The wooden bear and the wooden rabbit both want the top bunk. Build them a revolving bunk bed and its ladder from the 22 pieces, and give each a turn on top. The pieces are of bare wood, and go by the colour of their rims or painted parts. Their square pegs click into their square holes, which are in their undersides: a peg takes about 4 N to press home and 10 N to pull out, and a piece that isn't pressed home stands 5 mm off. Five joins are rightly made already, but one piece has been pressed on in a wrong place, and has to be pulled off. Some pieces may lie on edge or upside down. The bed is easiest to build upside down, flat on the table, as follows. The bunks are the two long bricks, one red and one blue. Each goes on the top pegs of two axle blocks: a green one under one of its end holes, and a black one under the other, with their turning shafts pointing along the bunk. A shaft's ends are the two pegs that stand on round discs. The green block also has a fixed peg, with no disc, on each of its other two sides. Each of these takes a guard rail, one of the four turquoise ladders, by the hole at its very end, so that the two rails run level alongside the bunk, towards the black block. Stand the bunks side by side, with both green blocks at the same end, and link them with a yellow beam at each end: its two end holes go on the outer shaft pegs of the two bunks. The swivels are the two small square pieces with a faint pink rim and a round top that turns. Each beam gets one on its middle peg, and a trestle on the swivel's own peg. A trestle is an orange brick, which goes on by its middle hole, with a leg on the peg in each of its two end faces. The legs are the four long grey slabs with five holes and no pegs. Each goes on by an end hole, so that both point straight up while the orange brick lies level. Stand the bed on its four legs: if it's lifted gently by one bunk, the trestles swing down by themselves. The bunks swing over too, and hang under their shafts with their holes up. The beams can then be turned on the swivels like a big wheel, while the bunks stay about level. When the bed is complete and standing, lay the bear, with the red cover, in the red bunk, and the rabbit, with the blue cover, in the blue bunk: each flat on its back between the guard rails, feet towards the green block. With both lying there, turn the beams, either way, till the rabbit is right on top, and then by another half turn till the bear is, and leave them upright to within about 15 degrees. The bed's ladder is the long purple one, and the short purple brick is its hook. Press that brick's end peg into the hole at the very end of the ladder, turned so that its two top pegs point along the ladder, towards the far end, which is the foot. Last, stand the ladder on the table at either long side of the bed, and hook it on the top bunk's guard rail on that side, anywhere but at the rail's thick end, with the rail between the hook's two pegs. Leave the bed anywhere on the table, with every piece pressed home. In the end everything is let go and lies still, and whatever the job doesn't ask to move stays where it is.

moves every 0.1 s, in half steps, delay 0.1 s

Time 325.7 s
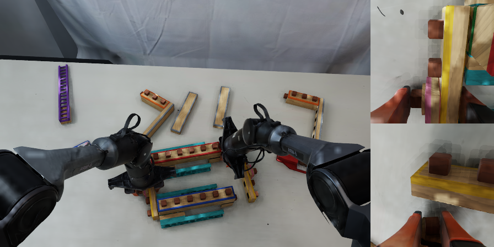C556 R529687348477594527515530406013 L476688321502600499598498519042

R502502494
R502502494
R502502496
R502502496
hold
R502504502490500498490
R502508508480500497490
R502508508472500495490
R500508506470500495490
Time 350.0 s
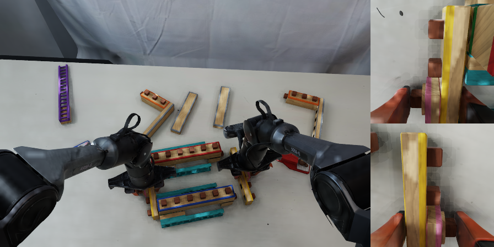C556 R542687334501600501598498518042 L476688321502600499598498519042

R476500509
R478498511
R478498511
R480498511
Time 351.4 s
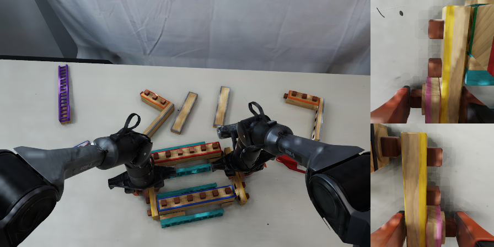C556 R538687334500600502598499519042 L476688321502600499598498519042

R498498508
R500500508
R500500506
R502498504
R500500504
R498500504500502500490
R496500506
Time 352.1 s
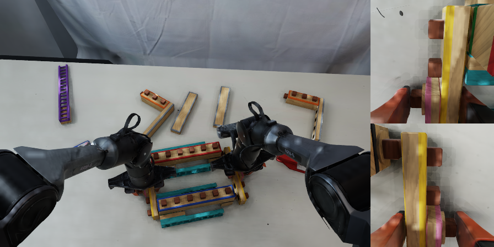C556 R538687334500600503598500518042 L476688321502600499598498519042

R496500506
hold
hold
R500500496
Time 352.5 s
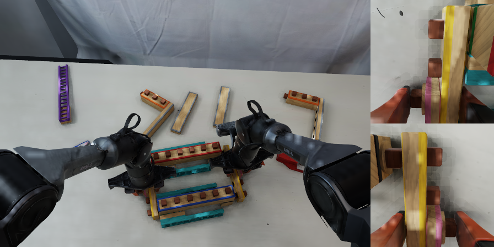C556 R537687336500600503598500517042 L476688321502600499598498519042

hold
R502500496
R502500496
R502500496
R502500496
R502500496
R502500496
hold
hold
hold
R500500498
R498498498
R498498498
R498500496
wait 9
R502498498
R502496498
R502496498
R502496500
hold
R502498500
hold
hold
hold
hold
hold
hold
hold
R498500500
hold
R496500500
R494500500
R492500500
R490500498
R488500499
R488500499
R488500499
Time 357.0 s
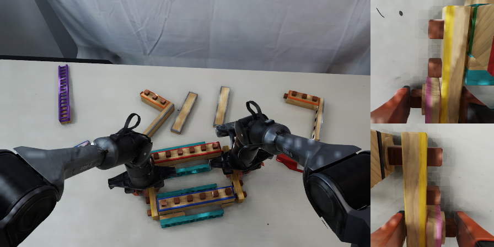C556 R537687335500600503598499518042 L476688321502600499598498518042

R488500501
R488500501
R490500500
R490500500
R492500502
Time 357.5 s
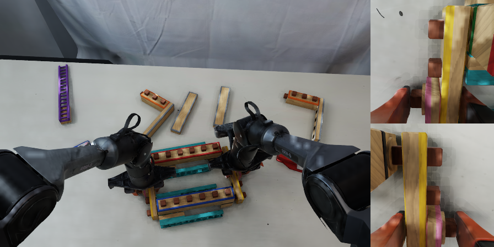C556 R537687335501600503598499519042 L476688321502600499598498517042

R494500502
R494500502
R496500502502502502490
R500500504502500502490
R502500502
R504500500500498502490
R504500500
R506500498
R506500496
R506500496
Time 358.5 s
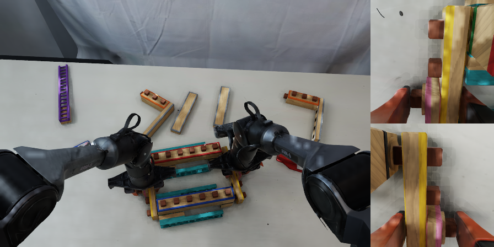C556 R536687334501600503598499519042 L476688321502600499598498518042

R506500496
R506500498
R506500498
R506500498
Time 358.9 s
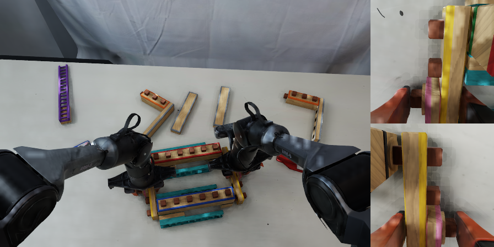C556 R536687334500600503598499519042 L476688321502600499598498518042

R506500500
R510500502
R510500502
R508500500
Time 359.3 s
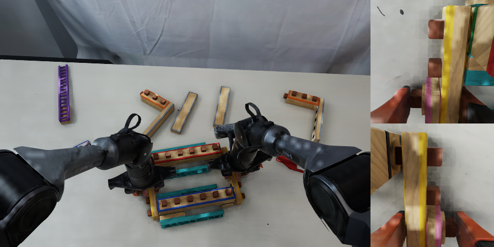C556 R536687334499600503598501518042 L476688321502600499598498519042

R506500500
R506500500
R504500500
R504500500
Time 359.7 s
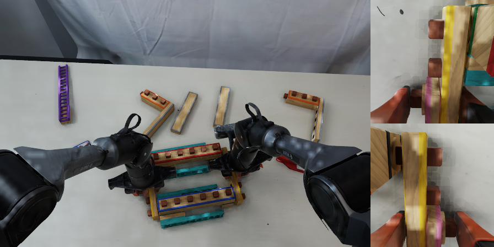C556 R536687334499600503598501519042 L476688321502600499598498519042

hold
R496498500500500498490 L500498502
R490498498500502496490 L502498502
R476498497500502498490 L511494514506500494490
